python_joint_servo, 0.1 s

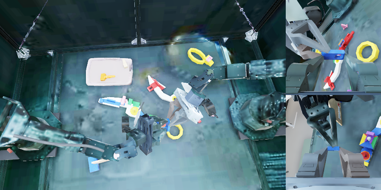R joints -18 -7 37 62 49 129, -25 -78 166, -52 57 -64, 82 11 -57, 23. L joints -18 16 22 95 42 120, -35 -59 155, 44 -81 -40, -59 7 -80, 41. Camera -168 27 795, 37 -3 -93, -9 -100 -1
right.servo_j([-0.315, -0.130, 0.651, 1.081, 0.855, 2.247])
right.gripper.move(0.023)
left.servo_j([-0.313, 0.282, 0.380, 1.660, 0.734, 2.092])
left.gripper.move(0.041)

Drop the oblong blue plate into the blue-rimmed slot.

right.servo_j([-0.315, -0.130, 0.651, 1.080, 0.856, 2.247])
right.gripper.move(0.011)
left.servo_j([-0.318, 0.285, 0.384, 1.664, 0.737, 2.085])
left.gripper.move(0.031)
